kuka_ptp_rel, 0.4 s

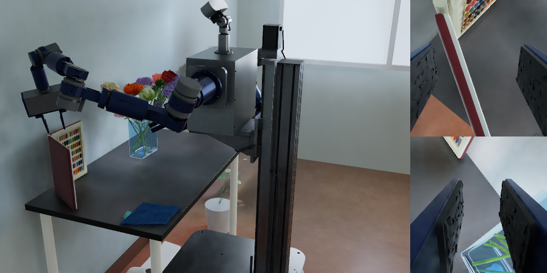R joints -109 61 84 -142 36 48 -40, 451 -163 175, 75 54 -39, 66 -57 49, 23. L joints -24 61 20 -64 -127 74 17, 625 276 294, 14 -37 -92, -74 -65 15, 51. Torso joints 507. Base. Camera -493 1564 844, 35 -87 -34, -93 -37 0

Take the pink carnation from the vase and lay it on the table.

R: PTP_REL {A1 7.40, A2 -0.61, A3 -0.70, A4 -1.02, A5 2.90, A6 8.43, A7 0.01}
R: GRIP(22.0)
L: PTP_REL {A1 1.66, A2 -1.96, A3 -2.15, A4 0.40, A5 -1.75, A6 -0.17, A7 5.66}
L: GRIP(51.8)
